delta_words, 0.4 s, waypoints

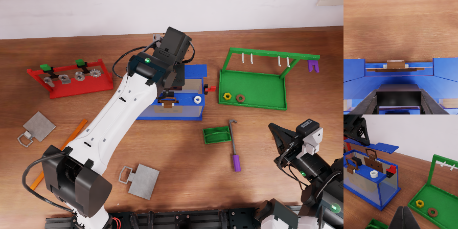R 258 544 170, -52 20 83, 85 -1 53, 0. L -13 589 357, 6 85 53, 100 -6 -1, 36. Camera 797, 0 94 35, 100 0 0

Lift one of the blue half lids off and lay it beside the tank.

R right 0 L left 23 up 22 near 43 tipaway 0 close 36
